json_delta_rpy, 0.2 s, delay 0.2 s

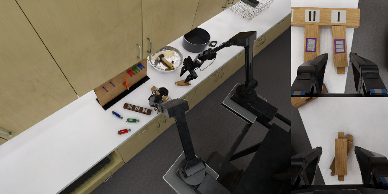R 399 -262 93, 23 46 -86, 89 -46 -1, 64. L 391 8 48, 0 -53 -85, -100 0 0, 42. Camera 85 525 1132, 35 -39 -86, -75 -67 0

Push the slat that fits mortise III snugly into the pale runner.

{"right": {"position": {"x": -0.4, "y": -5.2, "z": -1.1}, "rotation": {"roll": -0.3, "pitch": -0.1, "yaw": -1.1}, "grip": 1.00}, "left": {"grip": 0.65}}
